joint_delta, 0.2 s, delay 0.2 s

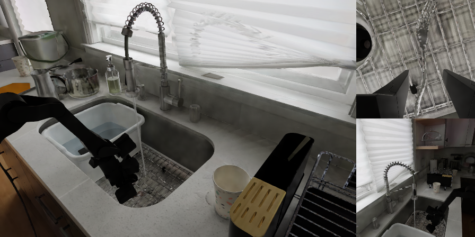R joints -4 141 76 -12 4 13, 439 -43 -153, 23 -8 -97, -30 -95 1, 40. Camera 134 -587 513, 63 57 -52, 66 -75 -2

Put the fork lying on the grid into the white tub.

R495559558497497501499
